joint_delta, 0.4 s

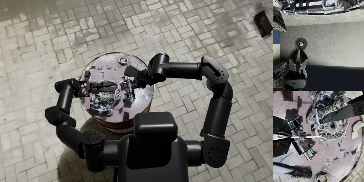R joints -104 -20 106 -101 -104 50 -13, 431 79 194, 20 38 -90, 95 -32 8, 3. L joints -43 49 -46 -57 80 73 -73, 421 187 187, 8 -100 0, 0 0 100, 65. Camera -19 53 1298, 34 0 -94, -1 -100 -1

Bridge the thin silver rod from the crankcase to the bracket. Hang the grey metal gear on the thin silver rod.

R539540576510773392615497 L494506490505488498481501
